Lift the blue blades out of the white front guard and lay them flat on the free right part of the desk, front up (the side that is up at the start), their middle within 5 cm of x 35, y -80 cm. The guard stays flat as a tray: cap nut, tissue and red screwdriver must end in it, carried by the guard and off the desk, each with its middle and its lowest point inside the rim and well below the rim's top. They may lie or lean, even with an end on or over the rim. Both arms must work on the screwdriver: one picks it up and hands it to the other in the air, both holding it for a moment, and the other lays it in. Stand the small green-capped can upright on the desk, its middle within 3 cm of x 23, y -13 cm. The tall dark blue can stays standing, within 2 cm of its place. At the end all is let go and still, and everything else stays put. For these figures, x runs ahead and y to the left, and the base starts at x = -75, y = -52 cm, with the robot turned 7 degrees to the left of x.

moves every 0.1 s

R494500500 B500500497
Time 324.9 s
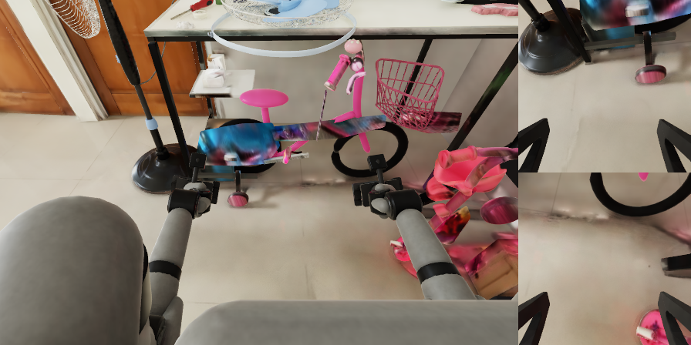C546 R586658383512566574598482501089e574605266 L449655387489563577598521497089e455604268

R487501499 L502500501
R472500499
R460500500 L502499501
R447499500
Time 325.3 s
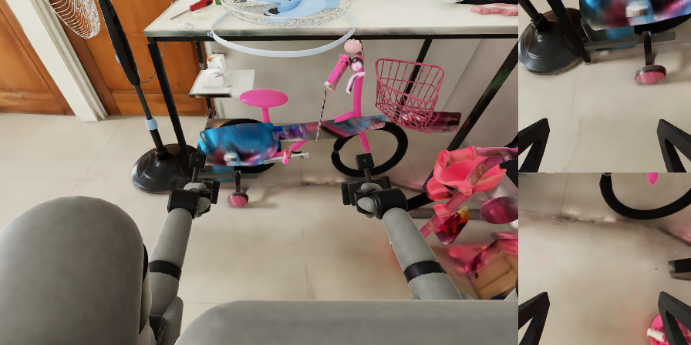C546 R575657384512565575598481501089e569605267 L449655387489563577598521497089e455604268

R444501498e462507500
R441501498e457506500
R438501498
R445501498
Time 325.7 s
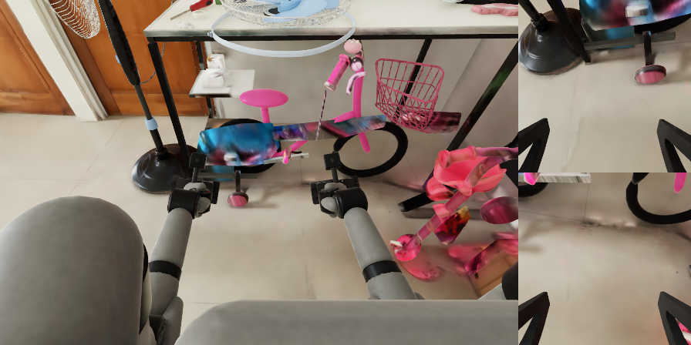C546 R552656385511565575598481501089e556607268 L449655387489563577598521497089e455604268

R455503497
R469504497e468499499
R479503497e470499496
R487503497499501503500
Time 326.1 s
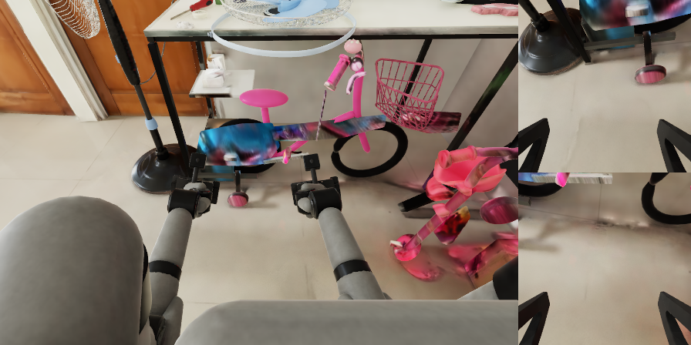C546 R540657384512565575598481501089e546606268 L449655387489563577598521497089e455604268

R496502498
R500503498
R500503498
R500503498
R500502498
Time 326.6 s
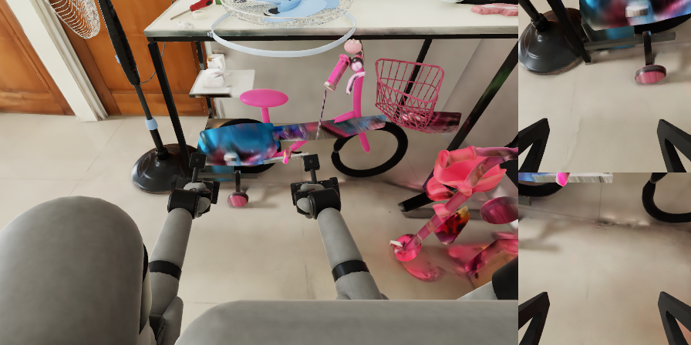C546 R540657384512566575598482501089e545606268 L449655387489563577598521497089e455604268

R499501499
hold
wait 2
R500493500e501493500 L500493500e500493500
R500486500e501486500 L500486500e500486500
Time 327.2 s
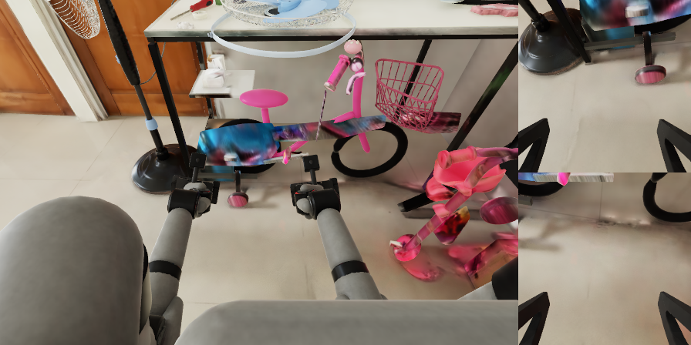C546 R540657384511566574598482501089e545606268 L449654387489563577598521497089e455603268

R500480500e500480500 L500481500e500480500
R500478500e500478500 L500479500e500478500
R500478500e501478500 L500478500e500478500
R500478500e501478500 L500478500e500478500
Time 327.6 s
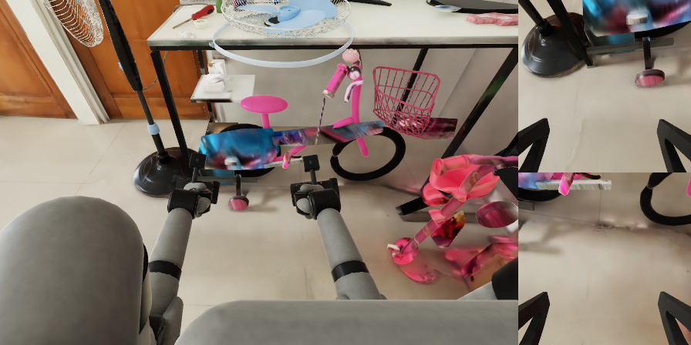C546 R539656381511566574598482501089e545604265 L448653383489563576598521497089e455602264

R500478500e500478500 L500478500e500478500
R500478500e500478500 L500478500e500478500
R500478500e501478500 L499478500e500478500
R500478500e501478500 L500478500e500478500
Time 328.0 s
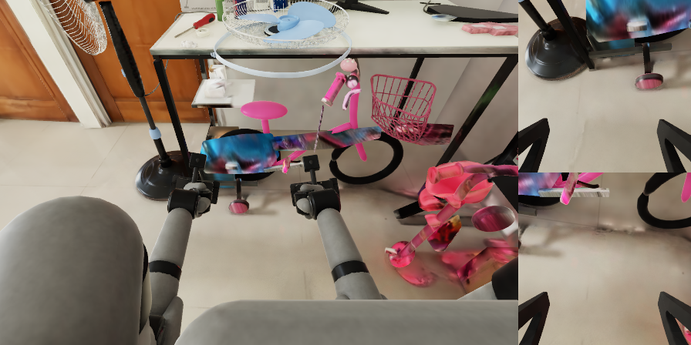C546 R538656383511566574598482501089e543605267 L446653386489563576598521497089e453602267

R500478500e500478500 L500478500e500478500
R500477500e500478500 L500478500e500478500
R500478500e501478500 L500478500e500478500
R500478500e501478500 L500478500e500478500
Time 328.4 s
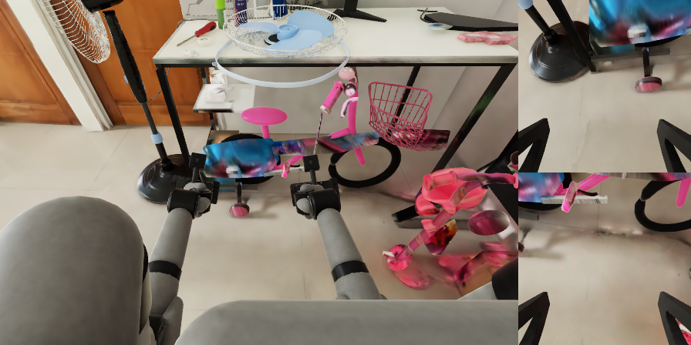C545 R542653383511566574598482501089e548602267 L451650386488563576598521497089e458599267

R500477500e500478500 L500478500e500478500
R500477500e500478500 L500478500e500478500
R500478500e500478500 L500478500e500478500
R500478500e501478500 L499478500e500478500
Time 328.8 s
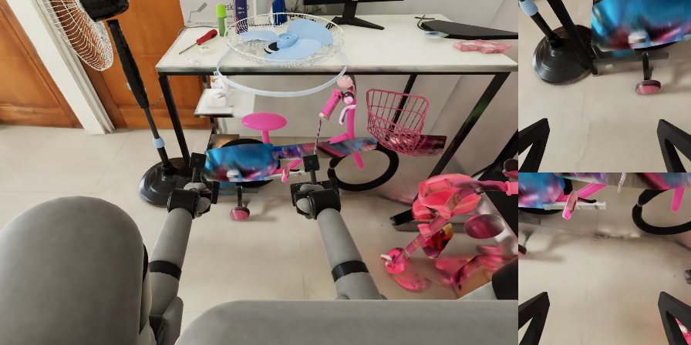C546 R543658385511566574598482501089e547607269 L451655388489563577598521497089e457605269

R500478500e501478500 L499478500e500478500
R500478500e500478500 L500478500e500478500
R500477500e500478500 L501478500e500478500
R500478500e501478500 L501478500e500478500
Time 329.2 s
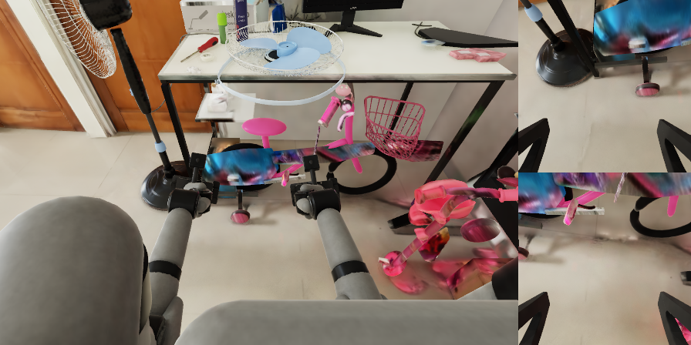C546 R539658384511566574598482501089e544607268 L448655386489563576598521497089e455604267

R500478500e501478500 L500478500e500478500
R500477500e500478500 L500478500e500478500
R500477500e500478500 L500477500e500478500
R500477500e500478500 L500477500e500478500
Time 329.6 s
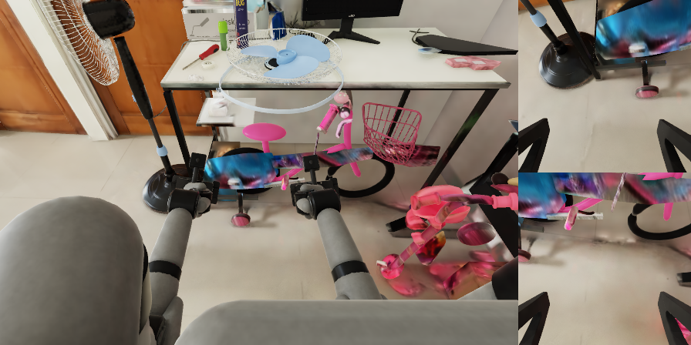C546 R541655384511566574598482502089e547604268 L450652386488563576598521497089e457601267

R500478500e501478500 L500478500e500478500
R500478500e501478500 L499478500e500478500
R500478500e500478500 L500478500e500478500
R500477500e500478500 L500478500e500478500
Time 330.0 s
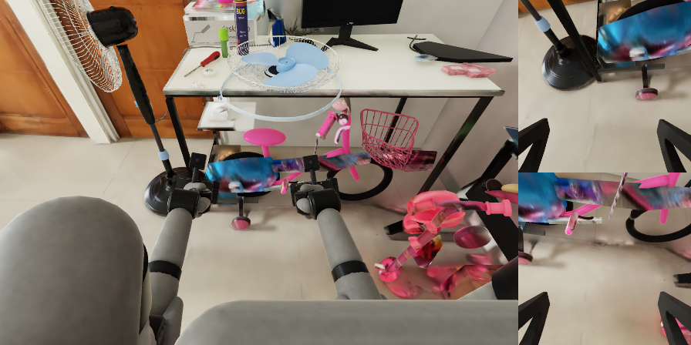C546 R538657384511566574598482501089e543606269 L446654387488563576598521497089e454603268

R500478500e501478500 L500478500e500478500
R500478500e501478500 L500478500e500478500
R500477500e500478500 L500478500e500478500
R500477500e500478500 L500478500e500478500
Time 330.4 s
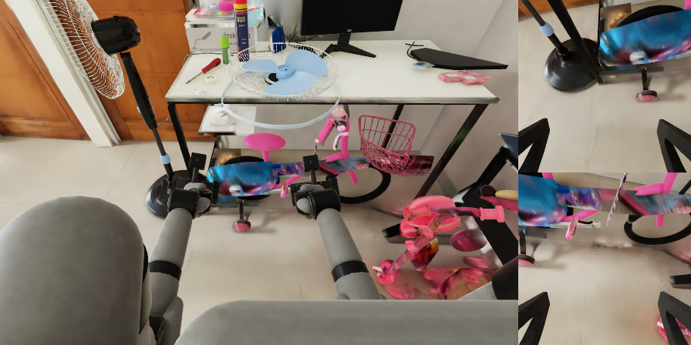C546 R534656380511566574598482501089e539605264 L443653382488563576598521497089e450602264

R500478500e500478500 L500478500e500478500
R500478500e501478500 L500477500e500478500
R500478500e501478500 L500477500e500478500
R500478500e500478500 L500478500e500478500
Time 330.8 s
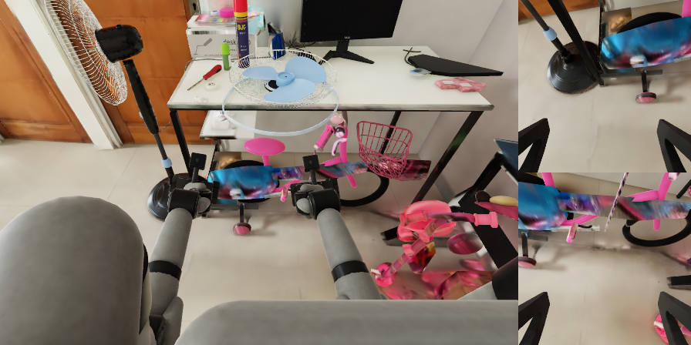C546 R536659381511566574598482501089e541608265 L445656383489563576598521497089e452605264

R500477500e500478500 L500478500e500478500
R500478500e501478500 L499478500e500478500
R500478500e501478500 L500478500e500478500
R500478500e500478500 L500478500e500478500
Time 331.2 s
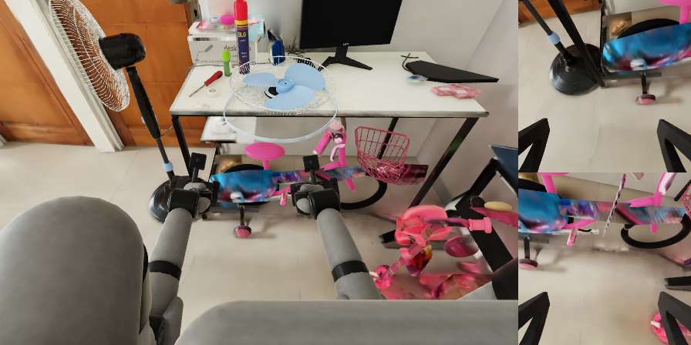C546 R539655385511566575598482502089e544604269 L447652387488563576598521497089e455602268

R500477500e500478501 L500478500e500478500
R500478500e501478500 L500478500e500478500
R500478500e501478500 L499478500e500478500
R500477500e500478500 L500478500e500478500
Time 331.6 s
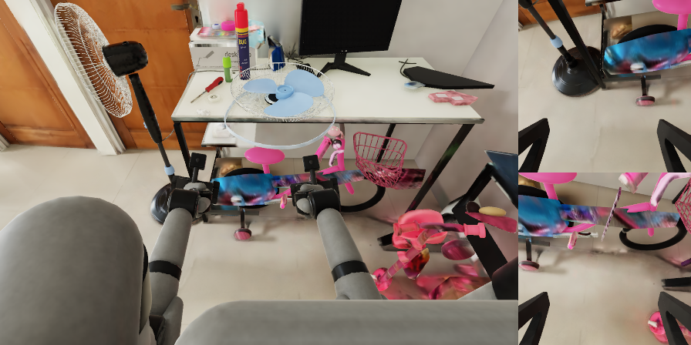C546 R541655378512566574598482500089e546604262 L450652381489563577598521496089e456601262

R500477500e500478500 L500478500e500478500
R500477500e500478500 L500478500e500478500
R500478500e500478500 L500477500e500478500
R500478500e501478500 L500478500e500478500
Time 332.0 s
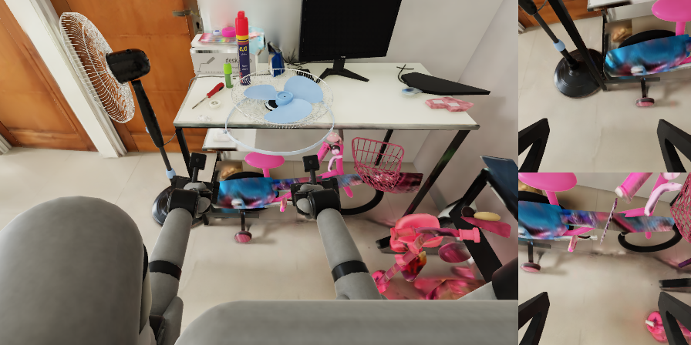C546 R538654386511566574598482501089e543603270 L447651389489563576598521497089e453600270

R500478500e501478500 L500478500e500478500
R500478500e501478500 L500478500e500478500
R500477500e500478500 L500478500e500478500
R500477500e500478500 L500478500e500478500
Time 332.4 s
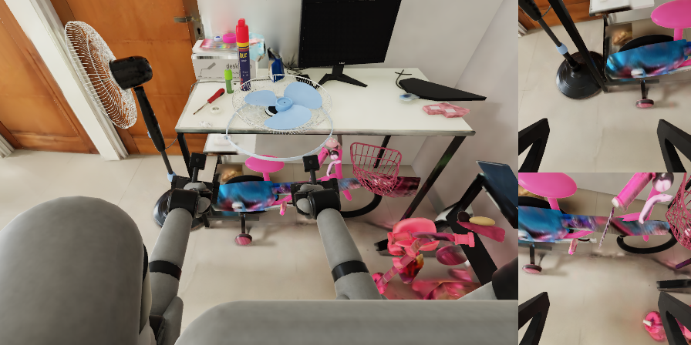C546 R539657378511566574598482501089e544606262 L448654381489563577598521496089e454603262

R500477500e500478500 L500478500e500478500
R500478500e501478500 L500478500e500478500
R500478500e501478500 L500477500e500478500
R500483500e500484500 L500484500e500484500
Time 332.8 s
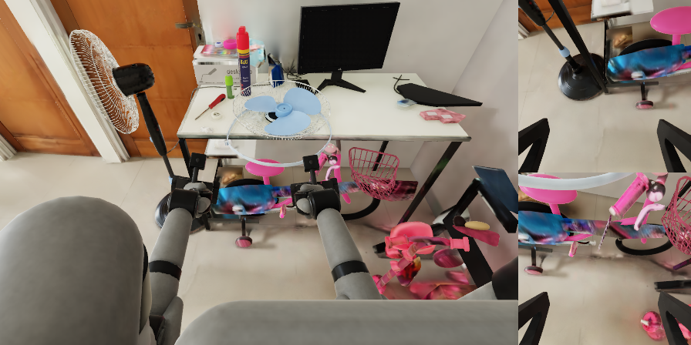C546 R537655384512566574598482500089e541605268 L445652387489563577598521496089e451602269

R500490500e500491500 L500491500e500491500
R500496500e500496500 L500496501e500496500
R500498500e501497500 L500497501e501497500
R500498500e501498500 Le501498500
R500498500e500498500 Le500498500
R499497501 L500498501
R499497501
R500498500
hold
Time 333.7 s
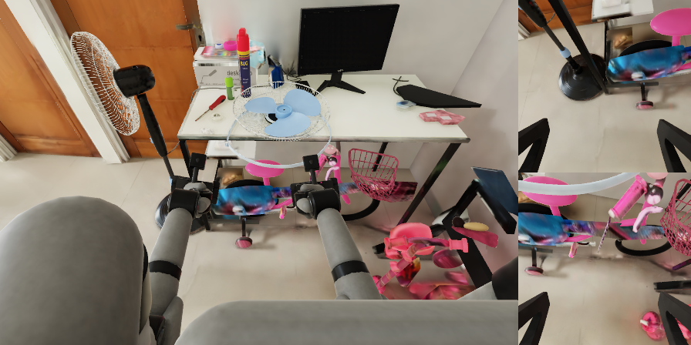C546 R537656384512566575598482500089e541605268 L445653387489563577598521496089e451602268

hold
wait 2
R500498499499498499500 L500498498499502500500
R499497499499495499500 L500497497498504501500
R498494497497490497500 L500493494496509502500
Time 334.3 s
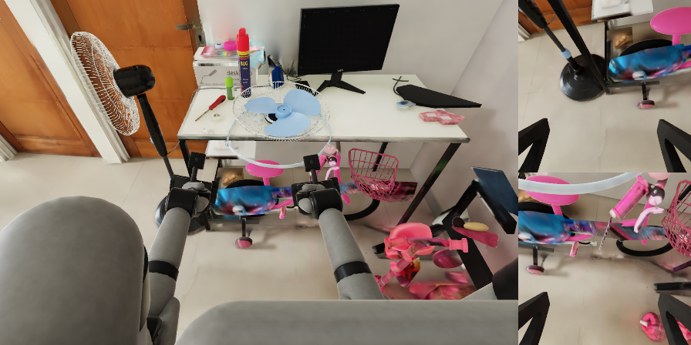C546 R537656384509567574598482505089e543605268 L445652387491564576597523493089e448601268

R496491495496486496500e514501496 L501492492494513503500
R497486496495481494500e525500498 L497487489492517505500
R497483495495478493500 L496485487490520505500
R497485493494475492500 L495481487490522506500
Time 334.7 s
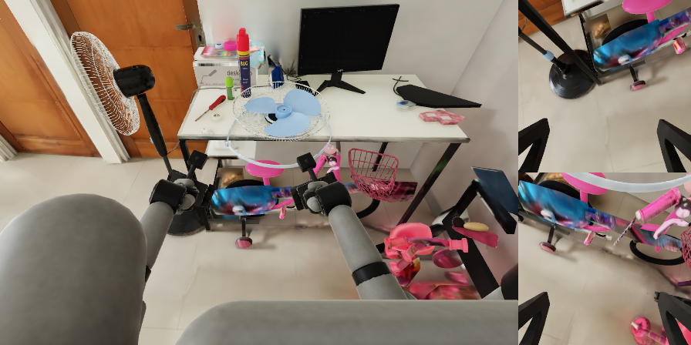C546 R533652380493573568592478533089e554605267 L445648382505573568591525466089e436595266

R501483494494475491500 L494481487489523507500
R500482494494475491500 L495482486489523507500
R500480495494475492500 L494480486489523507500
R500481494494475492500 L494480486489523506500
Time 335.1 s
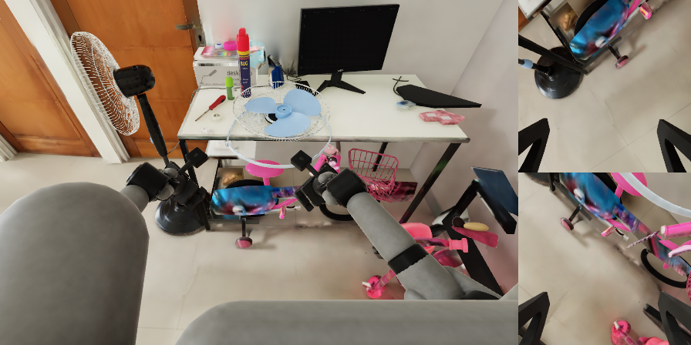C546 R531646377478580555571475566089e572598272 L445643376519584551572523435089e422581268

R500481494494475492500 L494479487490523506500
R499482494494474492500 L493478488491523507500
R499480495494475493500 L494479488490523507500
R499480496494475493500 L495480487490523507500
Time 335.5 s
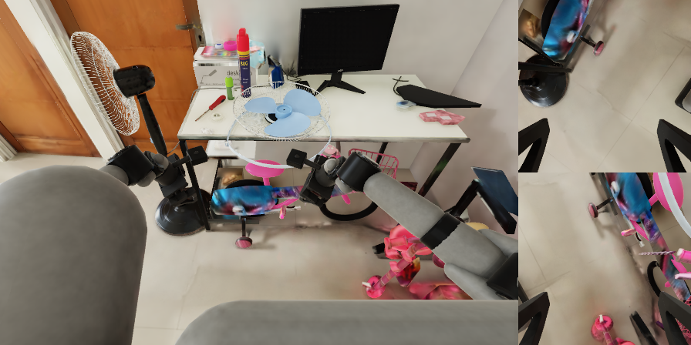C546 R528640373468587537540477589089e585585280 L445636370526592531544517412089e414567271

R500483495494475492500 L493480488490522506500
R501484494494475492500 L491482487490522506500
R501483494494475492500 L492482487490521507500
R502482496494476491500 L494484489492518506500
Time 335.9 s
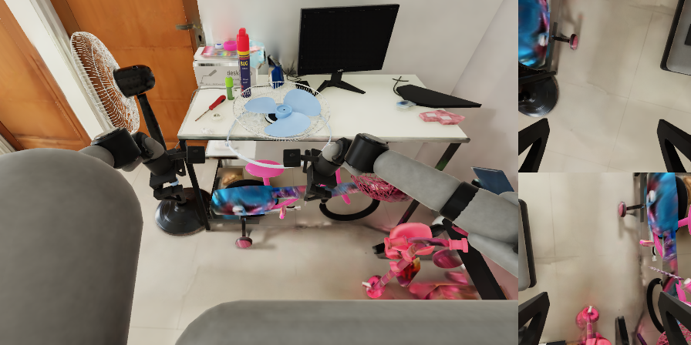C546 R526635369466593515503485599089e589572287 L443629364525596510514507401089e412557274

R501483495494476492500 L495486491493515504500
R500483495494476492500 L495491493495510503500
R500483495494476492500 L496495496496506503500
R498485496496480494500 L497498497498503502500
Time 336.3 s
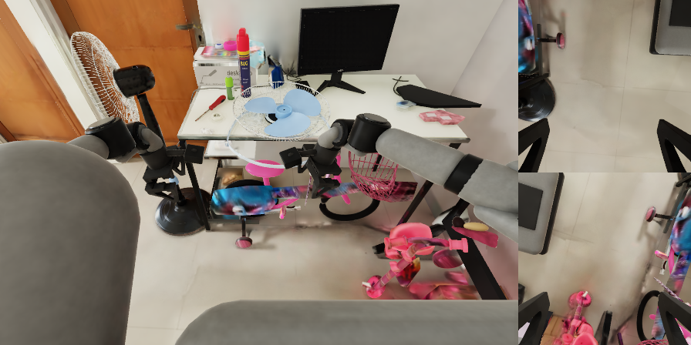C546 R526629366474596496469496595089e589564293 L442626362521598501501501400089e412554275

R497486498497483495500 L498499499
R500492498497489496500
R501495499498494497500e496485507
R501497500499497498500e498487505
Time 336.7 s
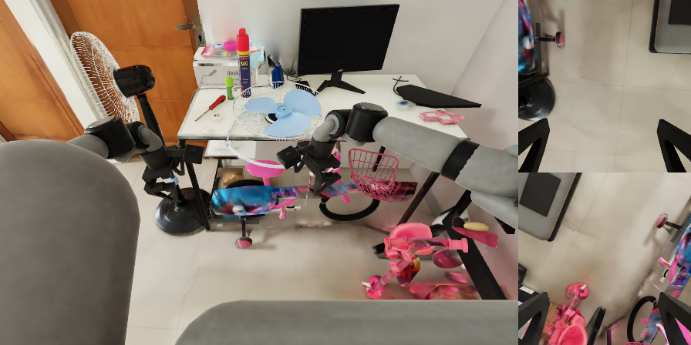C546 R525627364479597488456501590089e587560295 L442626362521598501501501400089e412554275

R500496502
R500497503
R501498502
R501498502
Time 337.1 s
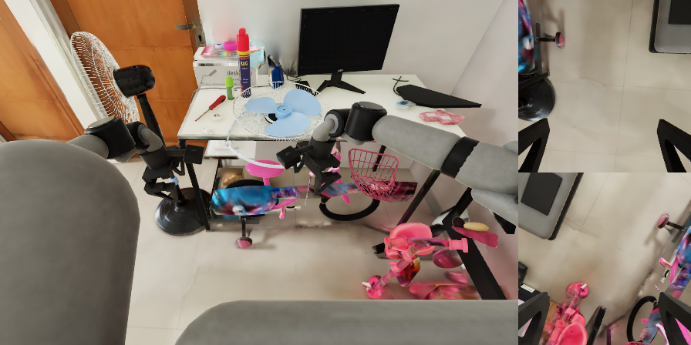C546 R525627364480597488455502589089e587559296 L442626362521598501501501400089e412554275

R500497502
R500498501
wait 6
B505500499
B510500499
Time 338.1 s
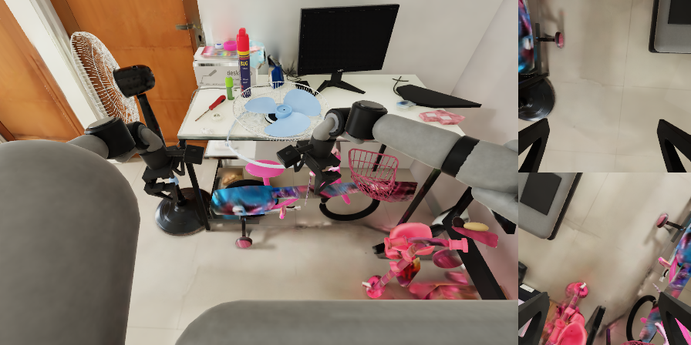C546 R525626365479597488456501590089e587558297 L442626362521598501500501400089e412554276

B515501499
B518501499
B519501499
B519501499
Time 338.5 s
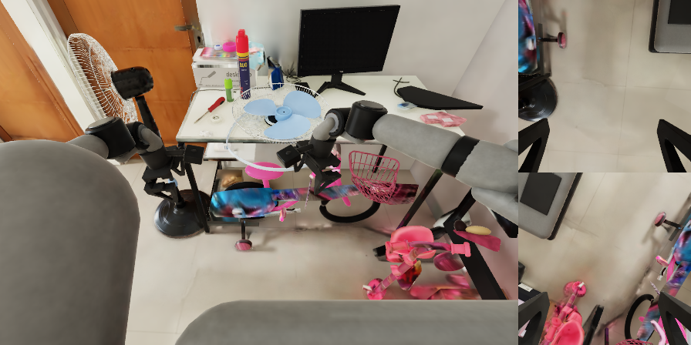C546 R528628364480597488454501589089e590560296 L444628360521598501502501400089e416556273

B519501499
B519501499
B519501499
B519501499
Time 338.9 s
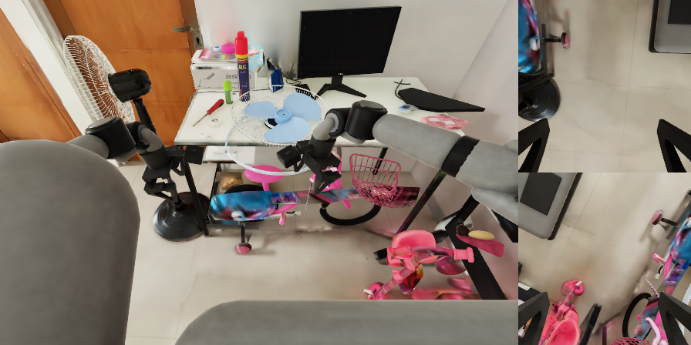C545 R526625367480597488454501589089e588558299 L442625363521598501502501400089e413553276

B519502499
B520502499
B520502499
B520501499
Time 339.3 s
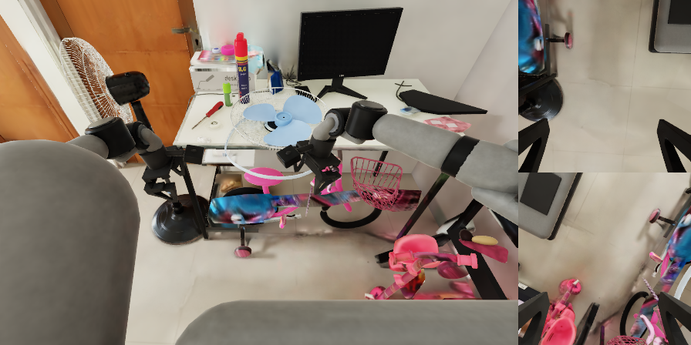C546 R529626364480597488455501589089e591559296 L445626361521598501501501400089e416554274

B520501499
B519501499
B519501499
B519501499
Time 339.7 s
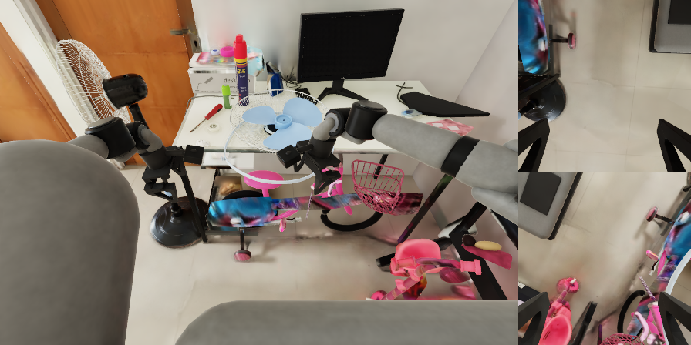C546 R528628364480597488454501589089e590560296 L444628360521598501502501400089e415556273

B519502499
B519502499
B519502498
B519501499
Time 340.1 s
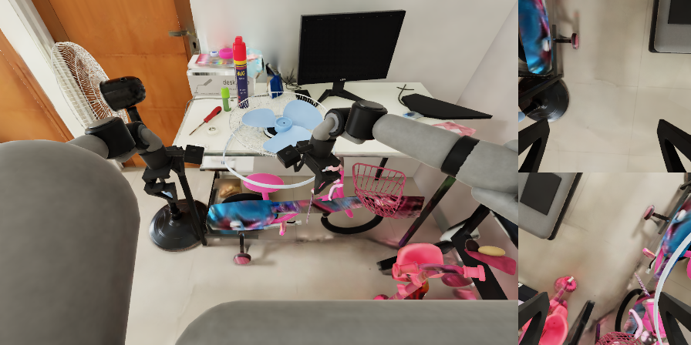C545 R530626366479597488456501590089e591558297 L446626363521598501501501400089e416554276

B520501499
B520501499
B520501499
B519501498
